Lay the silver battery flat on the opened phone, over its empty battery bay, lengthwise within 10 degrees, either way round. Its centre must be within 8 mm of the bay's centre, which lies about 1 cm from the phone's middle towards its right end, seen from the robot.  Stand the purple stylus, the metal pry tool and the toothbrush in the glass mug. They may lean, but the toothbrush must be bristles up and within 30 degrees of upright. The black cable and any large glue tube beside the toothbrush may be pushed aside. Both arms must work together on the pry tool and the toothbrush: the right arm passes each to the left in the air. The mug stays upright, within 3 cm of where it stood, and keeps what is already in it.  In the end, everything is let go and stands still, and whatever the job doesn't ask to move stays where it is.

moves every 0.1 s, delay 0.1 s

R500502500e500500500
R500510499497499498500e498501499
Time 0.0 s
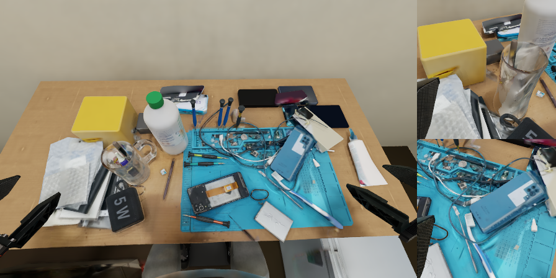C563 R569569274466558574592503539082e572562207 L431570270531527591595497468082e451578205

R499520498495498496500e496503497
R498531496492497494500e494504495
R494539493490494492500e491505494
R489545490488490490500e490505493
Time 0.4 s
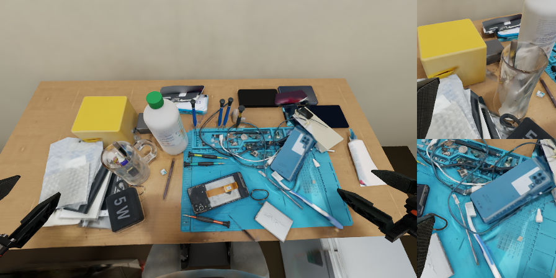C563 R568577273467564570591502541082e570563206 L431570270531527591595497468082e451578205

R483548486487487489500e489506492
R477549483487484490500e487506492
R472547481488481490500e486506491
R468543479489479491500e486505491
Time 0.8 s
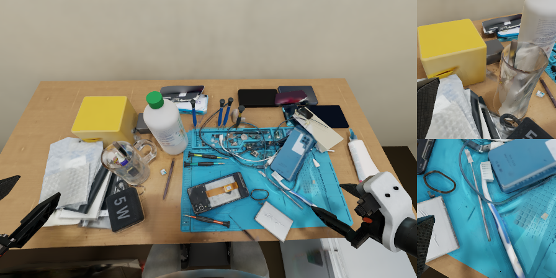C563 R563593268466577554585500553082e566565203 L431570270531527591595497468082e451578205

R465538478491478492500e486504491
R464530479493479494500e486503492
R466523481495480495500e488503493
R472516485497484497500e491502495
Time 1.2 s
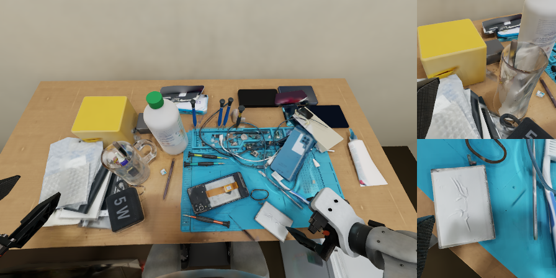C563 R553606260462585537571501571082e561567201 L431570270531527591595497468082e451578205

R480509491499488498500e494501496
R489503496500493499500e497500498
R494499499501497500500
R496498500
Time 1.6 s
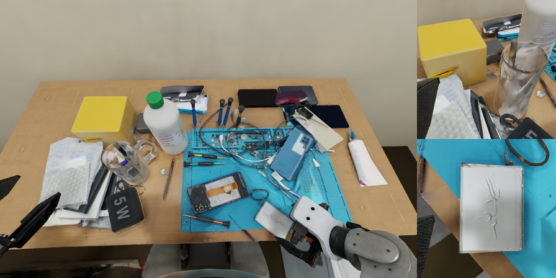C563 R547610257461587530562501578082e559567200 L431570270531527591595497468082e451578205

R496498500
R497498500
R497498500
R498498500
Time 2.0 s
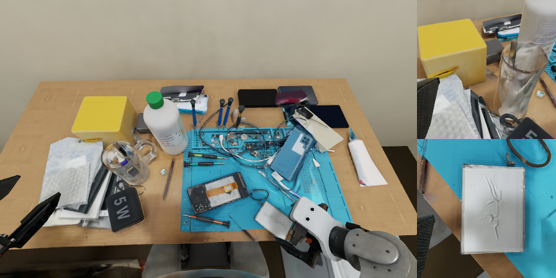C563 R547610256460587530562501579082e559567199 L431570270531527591595497468082e451578205

hold
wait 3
R499502500
R499504501
R499506500
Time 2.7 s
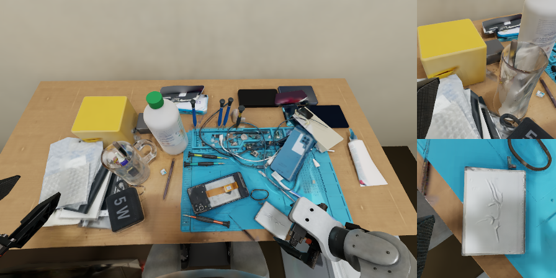C563 R546609256460586531561500579082e559567199 L431570270531527591595497468082e451578205

R501507500
R501507500
R501506500
R500506501
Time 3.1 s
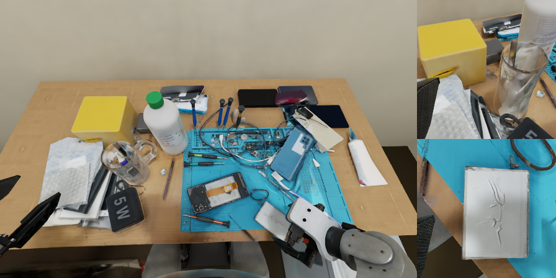C563 R546611256459586530561501579082e559568199 L431570270531527591595497468082e451578205

R500506501
R501506500
R501506500
R501507500
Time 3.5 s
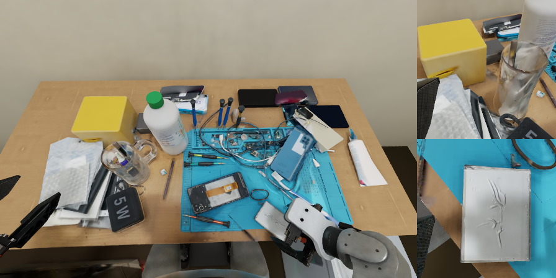C563 R546613257460586530561501579082e558568199 L431570270531527591595497468082e451578205

R500506500499501500500
R500506501
R500506501
R501507500
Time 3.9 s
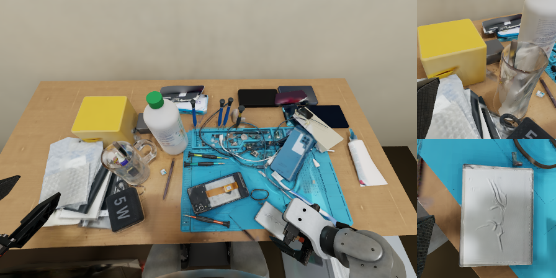C563 R546614257460586530561501579082e558568200 L431570270531527591595497468082e451578205

R501507500
R500507500
R500506500
R500506500500501500495
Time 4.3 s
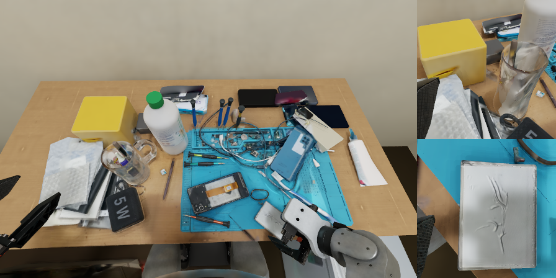C563 R546616257460586530562501579082e558569200 L431570270531527591595497468082e451578205

R500506501500501500495
R500506501
R501506500
R501507500
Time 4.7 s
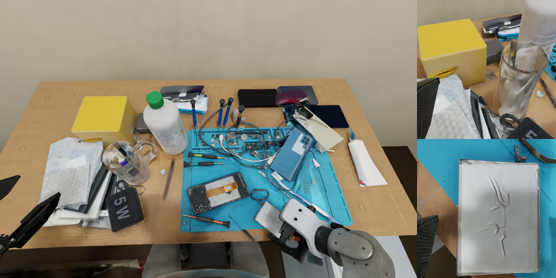C563 R546618257460586531562501578078e557569200 L431570270531527591595497468082e451578205

R500506500
R500506500
R500506500
R500507500
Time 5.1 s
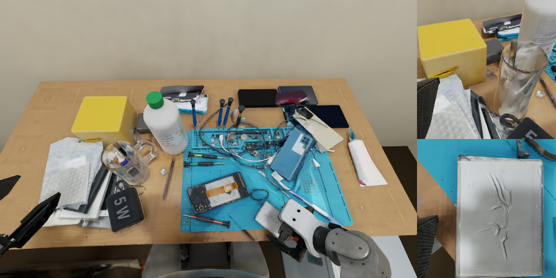C563 R546620257460586531562501578078e557570200 L431570270531527591595497468082e451578205

R500507500
R500506501
R501506501
R501504500
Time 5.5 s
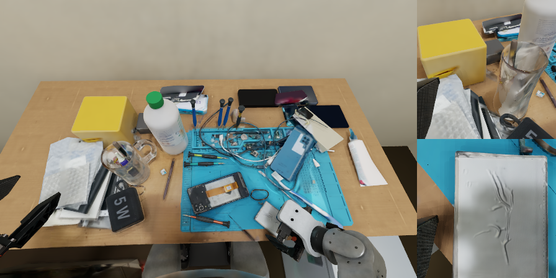C563 R546622257460586531562501578078e557570200 L431570270531527591595497468082e451578205

R501503499
R500500500500500500500
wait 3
R500500499499501500490
R501499499498501500490
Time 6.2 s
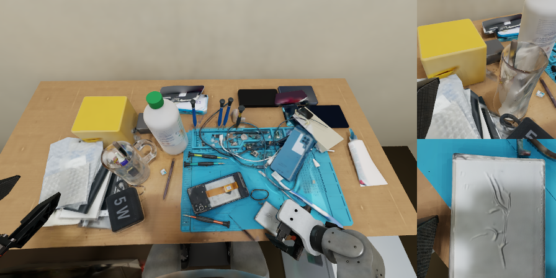C563 R546622257460586531562500579076e557570201 L431570270531527591595497468082e451578205

R501499499498501500460
R500500500499500500460
R500500501500500499460
R500500501500500499460
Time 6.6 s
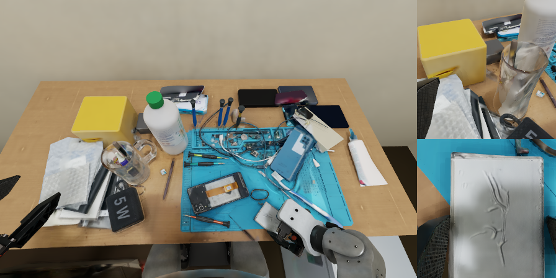C563 R546622257460586531563501578061e557570201 L431570270531527591595496468082e451578205

R500500501500500500460
R497489503500496500490
R493479505500493500490
R486475510501486500490
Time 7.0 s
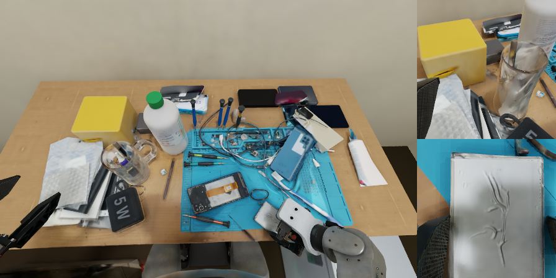C563 R545620258460587529561501579061e558570202 L431570270531527591595496468082e451578205

R481479513501482500490
R478483513500479500490
R477484512499479500490
R477484511499479500490
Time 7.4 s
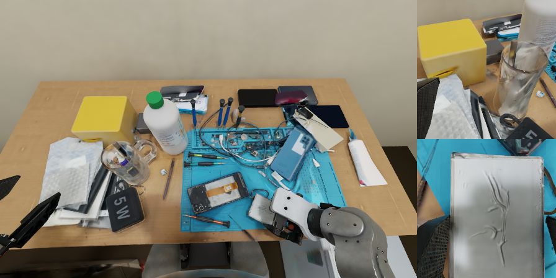C563 R539612262454586521542500591061e563571209 L431570270531527591595496468082e451578205

R477484511499479500490e523497540
R477485510498479500490e523493544
R475485509497478501490
R473485509497479502490
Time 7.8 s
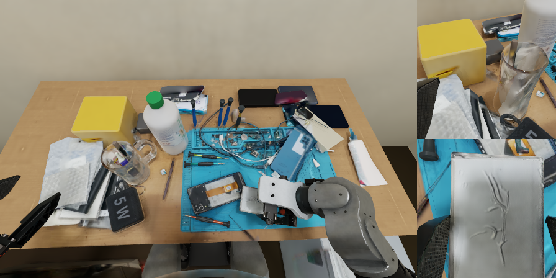C563 R532606268452587509516499599061e570571224 L431570270531527591595496468082e451578205

R476486509497479500490
R479486510498479500490e503488546
R479487511498479500490e502485546
R480487510497479500490
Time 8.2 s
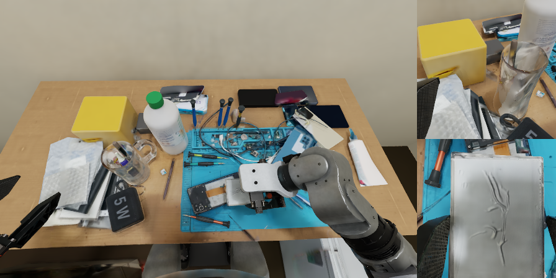C563 R523600272451587496490499599061e570570240 L431570270531527591595496468082e451578205

R477486511497479500490
R487491507498486500490
R494496503499494500490e498493513
Re502495503
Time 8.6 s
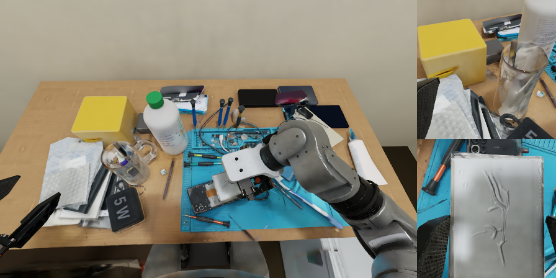C563 R517597275453587483469501595061e568566252 L431570270531527591595496468082e451578205

R500497504
R498496505
R499496505
R499497505
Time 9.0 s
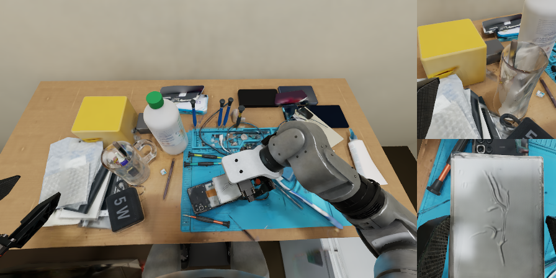C563 R517597275454587482468502595061e568565253 L431570270531527591595496468082e451578205

R500498503
R500498503
hold
hold
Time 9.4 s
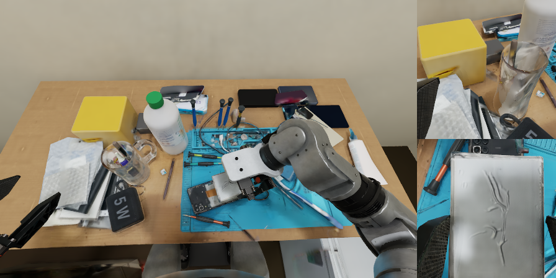C563 R517596275453587483468501595061e568565253 L431570270531527591595496468082e451578205

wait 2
R499506500
R499512500
R498514499
R498516498e503496500
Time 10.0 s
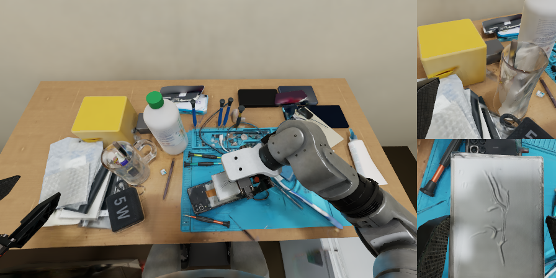C563 R517598276452586483469501595061e568565253 L431570270531527591595496468082e451578205

R498517499e504494502
R498515496
R496515496
R497516497
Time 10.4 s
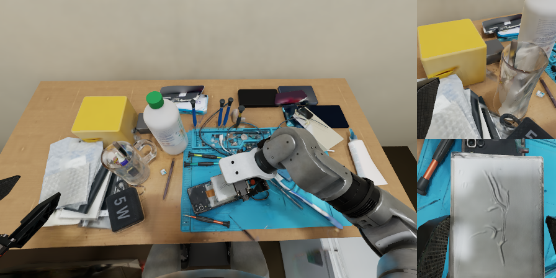C563 R516603276453587484469501595061e569564253 L431570270531527591595496468082e451578205

R497515497
R498515498e500499501
R498515499e500498502
R498515497
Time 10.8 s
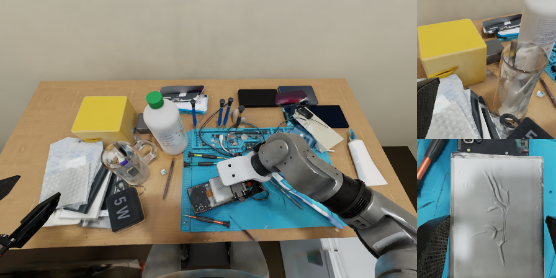C563 R516608276453587485469500595061e568565252 L431570270531527591595496468082e451578205

R498511496
R497509497
R498509497
R498510497
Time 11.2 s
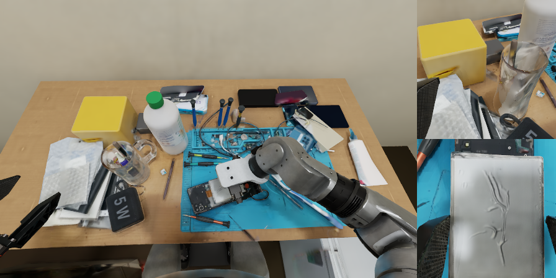C563 R515611276453587484469501595061e568565253 L431570270531527591595496468082e451578205

R498510497
R498509497
R499509498
R499508498
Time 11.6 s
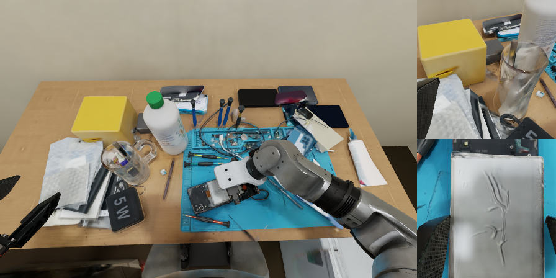C563 R515614276453587484469501595061e567566252 L431570270531527591595496468082e451578205

R499508498
R499507497
R499507497
R499507497
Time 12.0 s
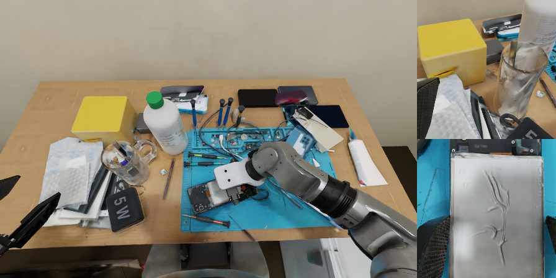C563 R515616276453587484469501595061e567567252 L431570270531527591595496468082e451578205

R499506497
R499506497
R499507497
R499507497
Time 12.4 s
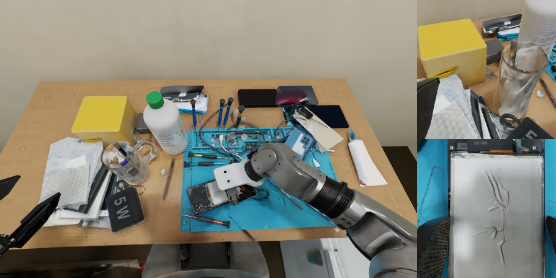C563 R515617276453587484469501595061e567568252 L431570270531527591595496468082e451578205

R499507497
R499507498
R499506497
R499505497
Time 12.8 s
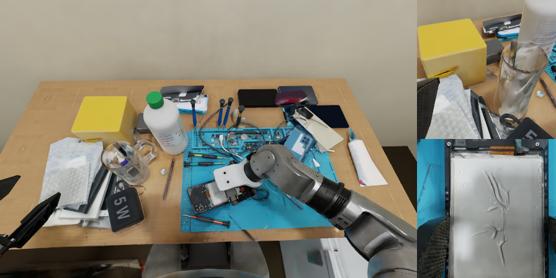C563 R515619276453587484470501595061e566568252 L431570270531527591595496468082e451578205

R499503497
R499502497
R499501497
R499501497
